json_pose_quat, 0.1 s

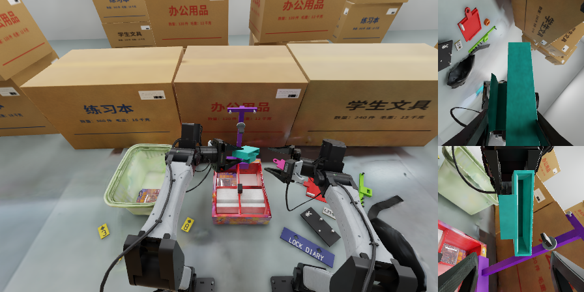R 323 -102 324, 39 91 -11, 56 -14 82, 71. L 337 6 336, 20 -94 -27, 57 -11 81, 40. Camera -71 69 822, 68 1 -73, -1 -100 -2
{"right": {"position": [0.323, -0.102, 0.324], "rotation": [0.067, -0.359, -0.652, -0.665], "gripper": 0.071}, "left": {"position": [0.337, 0.006, 0.336], "rotation": [0.593, 0.739, 0.302, -0.106], "gripper": 0.040}}

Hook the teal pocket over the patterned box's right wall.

{"right": {"position": [0.321, -0.097, 0.327], "rotation": [0.077, -0.345, -0.654, -0.669], "gripper": 0.070}, "left": {"rotation": [0.593, 0.739, 0.301, -0.105], "gripper": 0.029}}
